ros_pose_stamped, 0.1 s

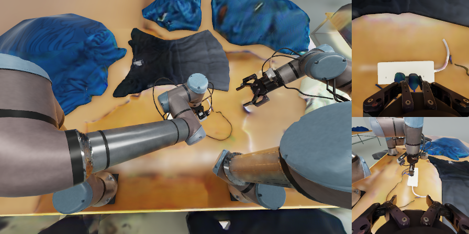R 410 -342 205, -12 66 -74, 98 18 0, 88. L 379 -99 71, 2 0 -100, 2 -100 0, 33. Camera 77 -8 764, 38 -2 -92, -2 -100 1
right_pose: {position: {x: 0.4105, y: -0.3420, z: 0.2053}, orientation: {x: -0.599, y: -0.716, z: -0.230, w: 0.276}}
right_gripper: {position: 0.0876}
left_pose: {position: {x: 0.3791, y: -0.0992, z: 0.0708}, orientation: {x: 1.000, y: 0.009, z: 0.009, w: 0.002}}
left_gripper: {position: 0.0334}

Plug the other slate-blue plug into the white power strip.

right_gripper: {position: 0.0873}
left_pose: {position: {x: 0.3784, y: -0.0983, z: 0.0630}, orientation: {x: 1.000, y: 0.009, z: 0.008, w: 0.001}}
left_gripper: {position: 0.0002}
